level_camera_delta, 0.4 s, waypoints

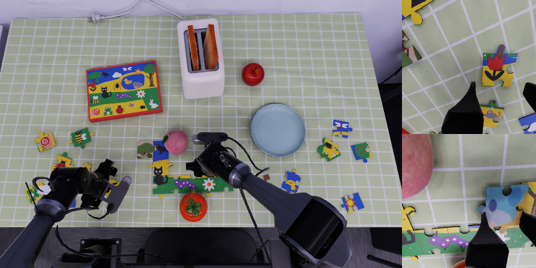R 31 833 96, 1 100 -3, 100 -1 -2, 47. L -286 815 47, 0 100 1, -42 0 -91, 68. Camera 848, 0 97 25, 100 0 0

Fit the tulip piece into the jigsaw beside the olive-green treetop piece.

R497494503501500500494 L501501498498500499501
